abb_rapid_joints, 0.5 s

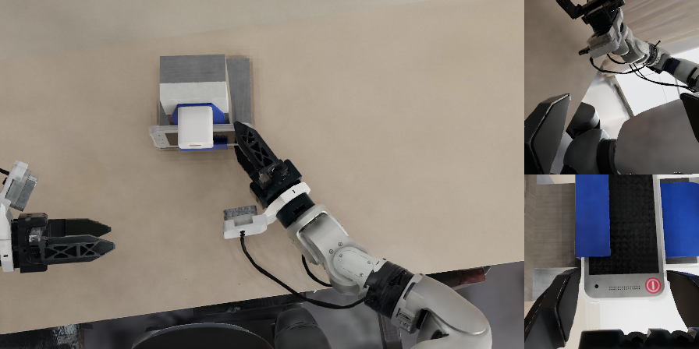R joints -32 -41 58 -6 -41 18 -19, 344 -22 85, 84 55 -3, 4 0 100, 65. L joints -28 75 -14 5 -78 71 -70, 212 140 149, 4 -97 -25, -38 -25 89, 80. Camera 81 -36 935, 24 -1 -97, -6 -100 0
T_ROB_R: MoveAbsJ [-31.8,-41.5,57.6,-5.8,-40.6,18.5,-18.8], vmax, fine, tool0;
T_ROB_R: g_MoveTo 65.3;
T_ROB_L: MoveAbsJ [-28.4,75.0,-14.2,5.4,-77.8,70.5,-70.1], vmax, fine, tool0;
T_ROB_L: g_MoveTo 80.3;

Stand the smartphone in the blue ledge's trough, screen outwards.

T_ROB_R: MoveAbsJ [-32.0,-41.6,57.7,-5.8,-40.1,18.3,-18.6], vmax, fine, tool0;
T_ROB_R: g_MoveTo 80.4;
